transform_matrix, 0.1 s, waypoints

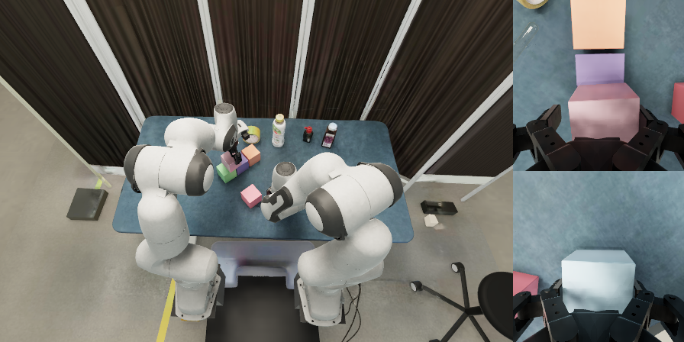R 314 -84 54, 0 1 -100, -62 -79 -1, 66. L 533 144 122, 1 0 -100, -79 -62 -1, 85. Camera -195 -17 1216, 51 3 -86, 4 -100 -2
right matrix: 0.788 -0.616 0.003 0.314 -0.616 -0.788 0.007 -0.084 -0.002 -0.007 -1.000 0.054; gripper: 0.066
left matrix: 0.618 -0.786 0.007 0.533 -0.786 -0.618 0.002 0.144 0.003 -0.007 -1.000 0.122; gripper: 0.085

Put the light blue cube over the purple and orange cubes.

right matrix: 0.784 -0.621 -0.004 0.368 -0.621 -0.784 -0.001 -0.077 -0.003 0.003 -1.000 0.086; gripper: 0.026
left matrix: 0.630 -0.776 -0.003 0.526 -0.776 -0.630 0.002 0.150 -0.003 0.001 -1.000 0.179
